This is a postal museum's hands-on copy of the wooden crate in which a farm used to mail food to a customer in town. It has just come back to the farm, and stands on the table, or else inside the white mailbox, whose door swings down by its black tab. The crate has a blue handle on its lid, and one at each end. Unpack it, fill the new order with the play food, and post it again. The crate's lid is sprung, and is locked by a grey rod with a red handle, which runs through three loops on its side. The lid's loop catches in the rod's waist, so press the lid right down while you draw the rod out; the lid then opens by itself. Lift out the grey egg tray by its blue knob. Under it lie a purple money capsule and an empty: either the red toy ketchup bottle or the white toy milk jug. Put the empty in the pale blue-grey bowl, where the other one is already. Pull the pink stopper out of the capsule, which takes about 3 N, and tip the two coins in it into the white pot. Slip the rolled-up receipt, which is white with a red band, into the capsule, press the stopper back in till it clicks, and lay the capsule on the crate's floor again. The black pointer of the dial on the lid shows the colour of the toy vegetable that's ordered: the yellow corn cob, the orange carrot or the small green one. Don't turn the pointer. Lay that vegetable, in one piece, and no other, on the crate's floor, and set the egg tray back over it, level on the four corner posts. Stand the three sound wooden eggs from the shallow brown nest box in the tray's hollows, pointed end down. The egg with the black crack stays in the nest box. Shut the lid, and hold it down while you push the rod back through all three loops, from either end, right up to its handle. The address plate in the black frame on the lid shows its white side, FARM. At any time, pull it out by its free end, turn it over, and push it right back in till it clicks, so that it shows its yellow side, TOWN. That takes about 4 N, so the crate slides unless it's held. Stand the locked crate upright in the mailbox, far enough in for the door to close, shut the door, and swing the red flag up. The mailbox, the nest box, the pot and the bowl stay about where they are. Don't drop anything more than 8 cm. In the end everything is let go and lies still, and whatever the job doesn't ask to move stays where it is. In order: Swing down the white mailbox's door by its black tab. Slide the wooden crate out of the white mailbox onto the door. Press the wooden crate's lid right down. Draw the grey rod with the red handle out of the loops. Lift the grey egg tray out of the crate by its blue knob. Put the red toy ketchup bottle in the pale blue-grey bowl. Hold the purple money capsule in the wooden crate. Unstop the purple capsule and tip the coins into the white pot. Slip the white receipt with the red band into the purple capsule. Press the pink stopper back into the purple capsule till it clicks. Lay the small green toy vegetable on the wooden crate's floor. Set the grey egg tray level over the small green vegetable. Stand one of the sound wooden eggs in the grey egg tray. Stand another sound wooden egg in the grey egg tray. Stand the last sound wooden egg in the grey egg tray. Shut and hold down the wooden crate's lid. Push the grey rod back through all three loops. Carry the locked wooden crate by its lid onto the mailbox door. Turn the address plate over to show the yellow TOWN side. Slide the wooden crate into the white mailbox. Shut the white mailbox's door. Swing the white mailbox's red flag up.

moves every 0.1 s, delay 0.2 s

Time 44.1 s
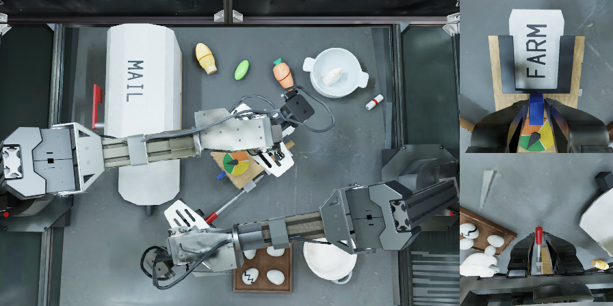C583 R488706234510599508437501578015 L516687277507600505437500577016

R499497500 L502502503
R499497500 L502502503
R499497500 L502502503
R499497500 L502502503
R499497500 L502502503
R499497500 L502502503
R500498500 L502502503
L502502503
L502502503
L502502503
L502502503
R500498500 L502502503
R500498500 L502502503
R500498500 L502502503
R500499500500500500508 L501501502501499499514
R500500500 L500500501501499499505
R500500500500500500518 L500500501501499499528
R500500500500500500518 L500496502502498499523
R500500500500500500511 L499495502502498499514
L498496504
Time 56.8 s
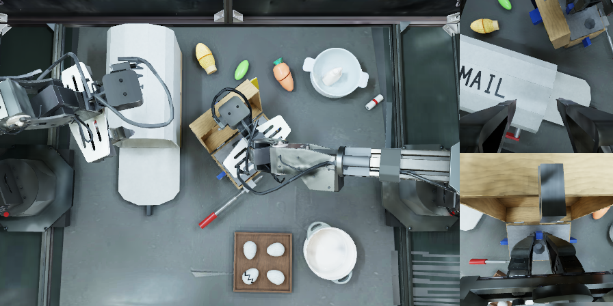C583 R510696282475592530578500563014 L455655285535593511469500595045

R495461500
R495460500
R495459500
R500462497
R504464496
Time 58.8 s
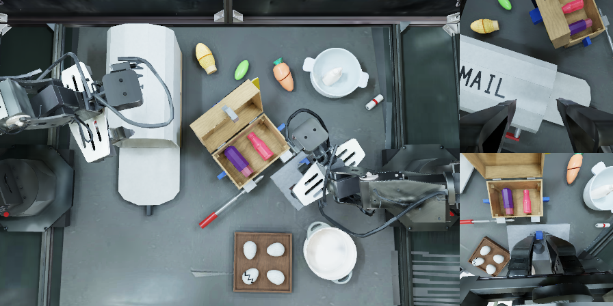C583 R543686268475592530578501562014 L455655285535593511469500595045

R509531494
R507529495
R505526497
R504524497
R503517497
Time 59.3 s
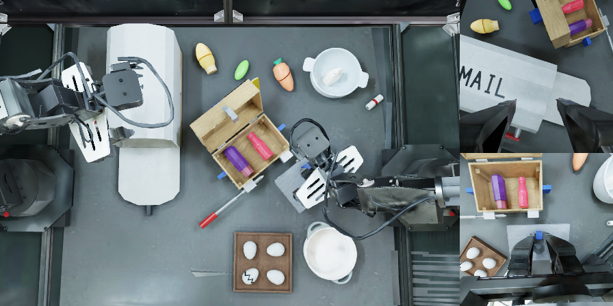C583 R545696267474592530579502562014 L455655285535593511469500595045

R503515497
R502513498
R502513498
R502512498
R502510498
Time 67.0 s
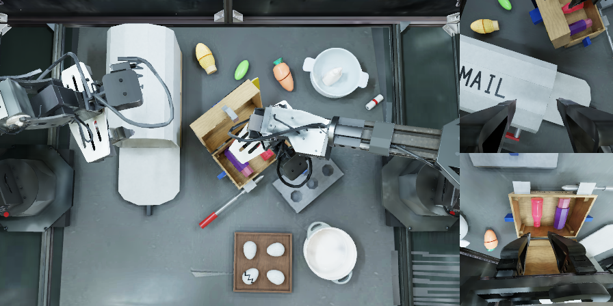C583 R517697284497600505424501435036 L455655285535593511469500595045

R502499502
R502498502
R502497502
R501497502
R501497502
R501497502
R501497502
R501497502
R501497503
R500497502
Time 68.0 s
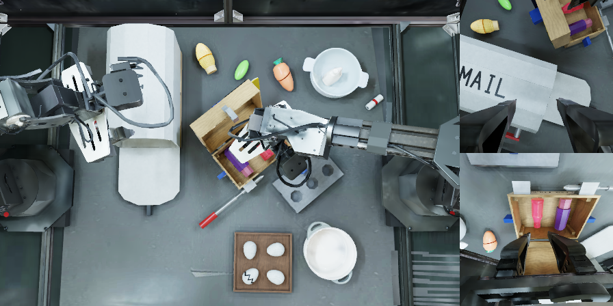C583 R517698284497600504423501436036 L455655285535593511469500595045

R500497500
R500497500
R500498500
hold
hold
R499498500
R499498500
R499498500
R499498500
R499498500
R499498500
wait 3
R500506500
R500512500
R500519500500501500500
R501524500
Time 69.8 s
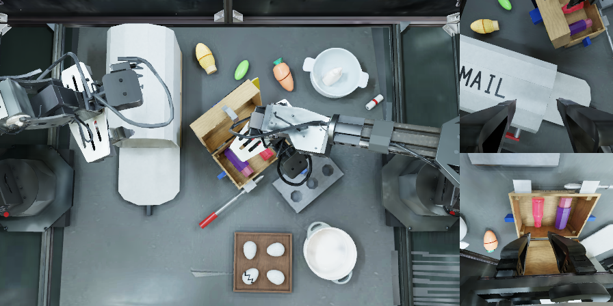C583 R517698285496600504423500436036 L455655285535593511469500595045

R502525500
R502523500
R503519500
R503516500
R503515500
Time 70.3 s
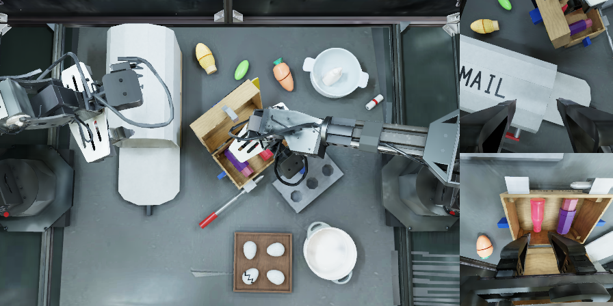C583 R516705285495600504423499436036 L455655285535593511469500595045

R503516500
R503515500
R503512500
R503511500
R503512500
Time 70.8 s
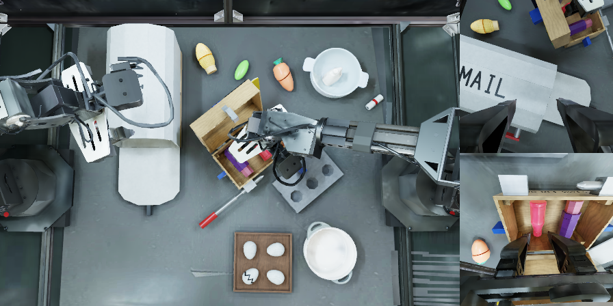C583 R516709285495600504423499436036 L455655285535593511469500595045

R503511500
R503508500
R503507500
R503507500
R503507500
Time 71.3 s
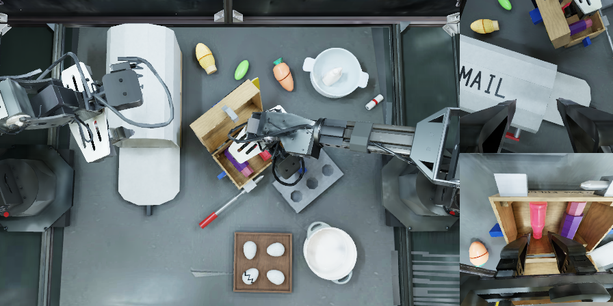C583 R516710285495600504423499436036 L455655285535593511469500595045

R503506500
R503506500
R503506500
R503506500
R503506500
R503505500
R502503500
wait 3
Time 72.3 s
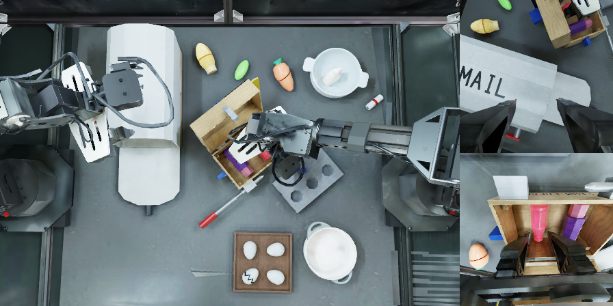C583 R516712285497600504423500436036 L455655285535593511469500595045

R500500500501501500464
R500500500501501500464
R500500499500500500478
R499500499500499500484
R499500499500499500484
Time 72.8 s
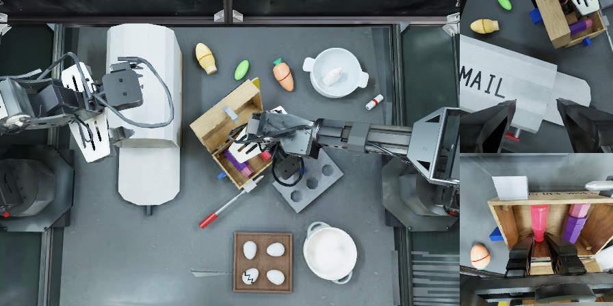C583 R517712285497600505422500438017 L455655285535593511469500595045

R500500499500499500484
R500487499
R499474499
R497452499
R494435500
R493426500
R495424501501500502490
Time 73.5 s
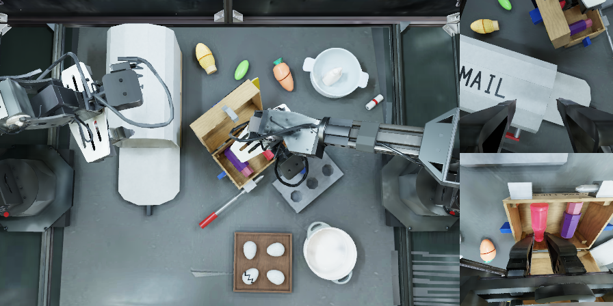C583 R518701285499600505422502438017 L455655285535593511469500595045

R501426504504506502490
R508429508508512501490
R513431510510516501490
R515433511511517500490
R517439510511517500490
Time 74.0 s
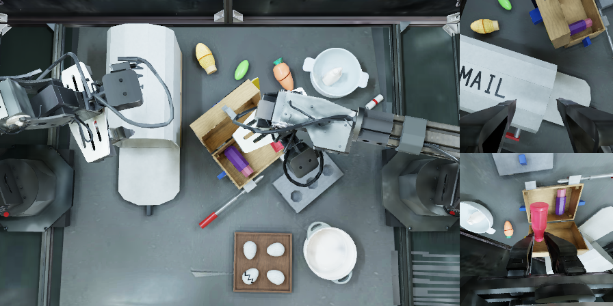C583 R521675288501599510415506448017 L455655285535593511469500595045

R519446511512517500490
R521457512512517500490
R523464513512518500490
R525473514511518500490
R526478515512518500490
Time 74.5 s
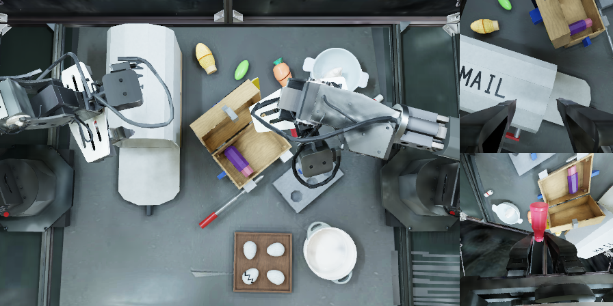C583 R531655294509597525404515477017 L455655285535593511469500595045

R529485517512518499490
R532491517511518498490
R534495519511519498490
R534496519511519498490
R533497519511519497490
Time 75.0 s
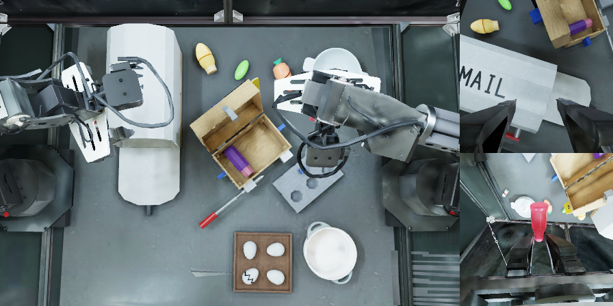C583 R543649301520591536402517509017 L455655285535593511469500595045

R534497519511520497490
R533501519511520498490
R533504518511519498490
R531511518511519497490
R529516517511519497490
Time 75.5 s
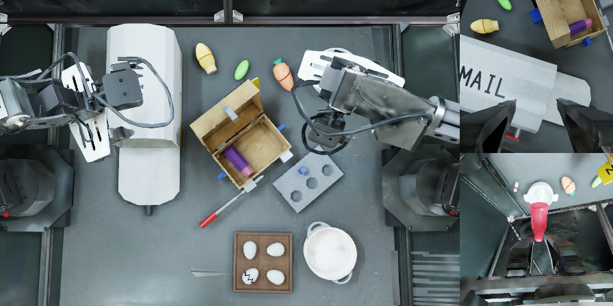C583 R559650310537583542412516545017 L455655285535593511469500595045

R526523515510518498490
R523530513509516497490
R517526510507512497490
R514528509506511497490
R513532508506511498490
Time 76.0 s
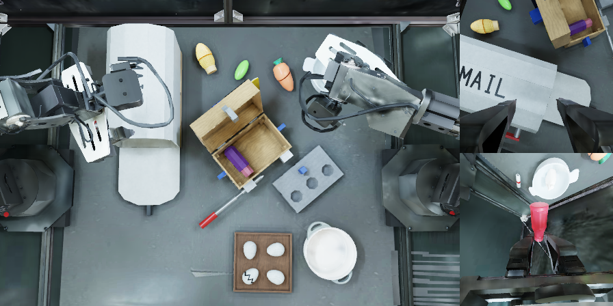C583 R570658315549576542428509568017 L455655285535593511469500595045

R513536508506512498490
R513537508506512498490
R514538509507512497490
R512534507506510497490
R509533506504507498490
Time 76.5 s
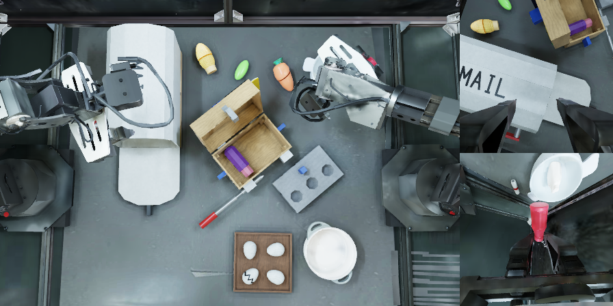C583 R575673319559571538443503582017 L455655285535593511469500595045

R507532504502504499490
R504525503501502499490
R502521502
R501519501
R501515501
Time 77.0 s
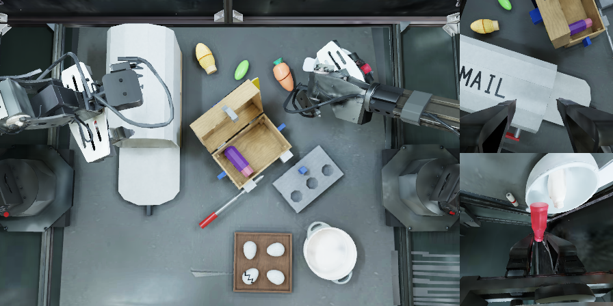C583 R579687321563569536451500587017 L455655285535593511469500595045

R501513501
R501512501
R501511501
R500509501
R501507501
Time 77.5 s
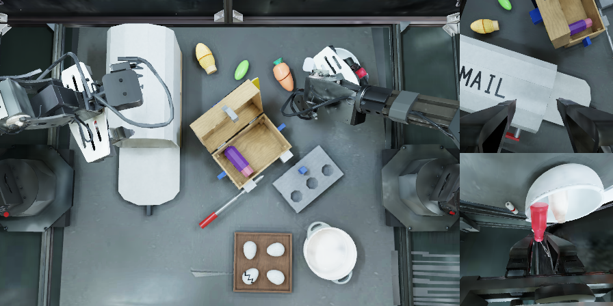C583 R579693321563569536451500587017 L455655285535593511469500595045

R501507501
R501508500
R500507500
R500504500
hold
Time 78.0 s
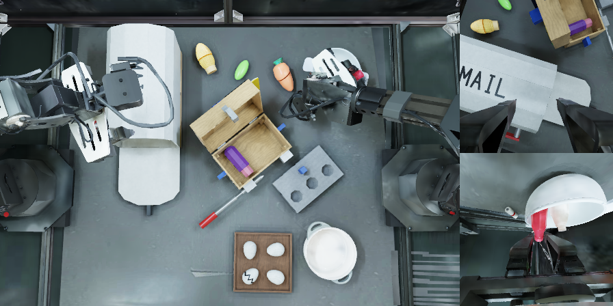C583 R579697321563569535451500587017 L455655285535593511469500595045

hold
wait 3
R501500500501500500515 L509492498500503501500
R501500500500500500515 L519483495500507502500
R497492499500500500512 L529479491500513504500
R495483498 L535479487500516504500
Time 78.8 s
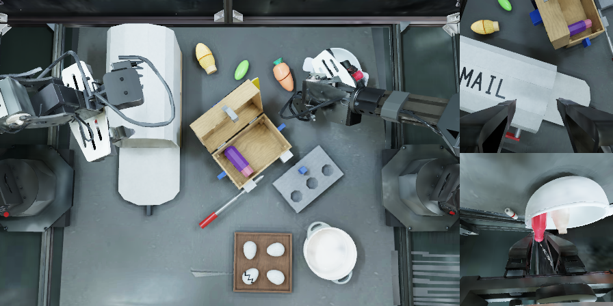C583 R579697321564568536451500587024 L456654286535593511470500595045

R493480498 L532482488500515503500
R489477497500498502500 L534487488500516503500
R487475494499496503500 L537490487500518504500
R488479495500497503500 L529493488500515503500
R487482490498493505500 L530495487500516503500
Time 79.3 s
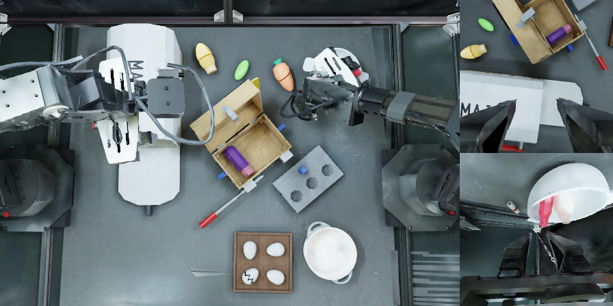C583 R579692320565567535452501588030 L470647282530595504491499600045

R486485485496489507500 L535496487501519504500
R489488486496490506500 L528497489500515503500
R491493482495488507500 L528498487500515503500
R492496478494485508500 L533499487500518503500
R491498482495487507500 L526499488500515502500
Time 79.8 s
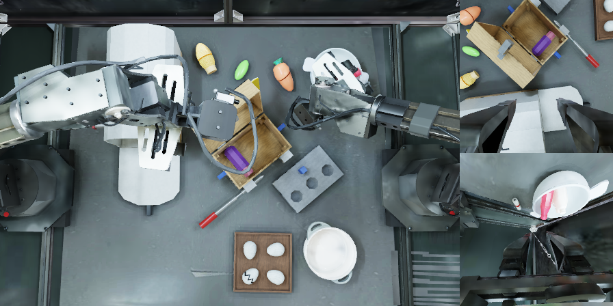C583 R575686315557573539443501582030 L484647279524597497515499599045

R491499481494486507500 L524505488500515503500
R492499477493484508500 L528511488500518503500
R493499482495487507500 L522508490500514502500
R493499482495488507500 L517513490500513502500
R493500482495487506500 L516520491500515502500
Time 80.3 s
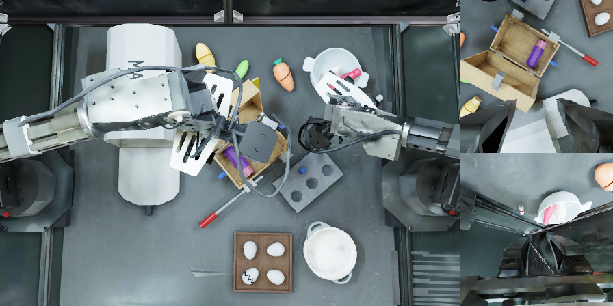C583 R572684306538582543426499567030 L497652275515599492540501592045

R492499480494487507500 L516524490500515502500
R492500480494487506505 L515527491500514501500
R492500481494487506505 L513530491500513501500
R492500481495487507500 L511533492500513502500
R494501486496490505500 L506525492500510502500
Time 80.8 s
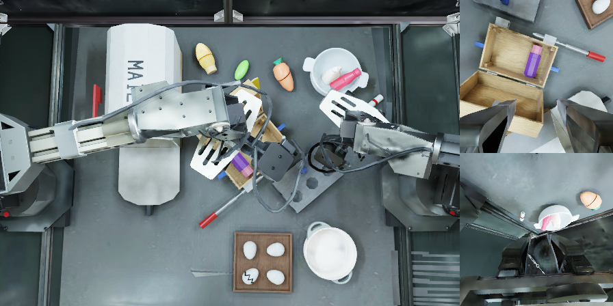C583 R571684299525587542417497555034 L502664274509599490556503583045

R493500485496490505500 L506525492500510502500
R494501482495488505500 L507529493500511502500
R492500479494486506500 L507536493500513502500
R494501485496491505500 L504522493499509501500
R493501483495489506500 L504523493500509501500
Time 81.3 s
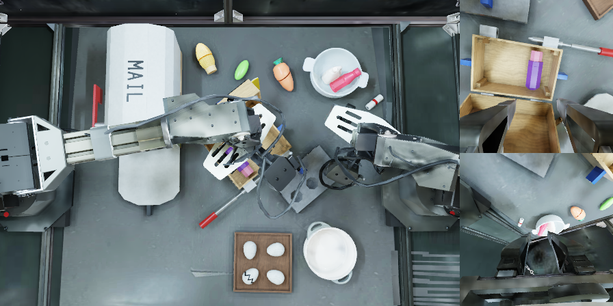C583 R569683292509592539408492539035 L507680273503599489569506572045

R492500478493485507500 L505528493500510502500
R492500481494487506500 L504523494500508502500
R492501478494486507500 L500519497500505500500
R491501474493484508500 L498517500500503499500
R489500469491481510500 L496514501
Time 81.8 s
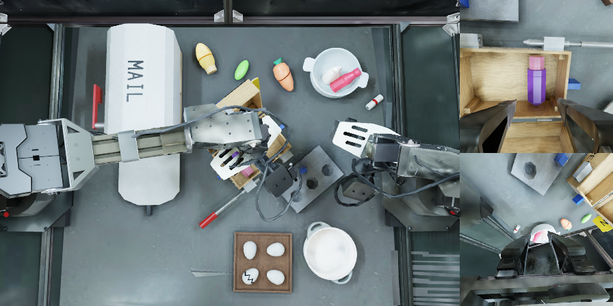C583 R567683285495594534404486526035 L508692272498599489576509565045

R490500468491480510500 L496510502
R490500468491480510505 L497502501
R490500468491481510505 L497498500
R489499468491481510500 L498496500
R490500467490481510500 L498496500
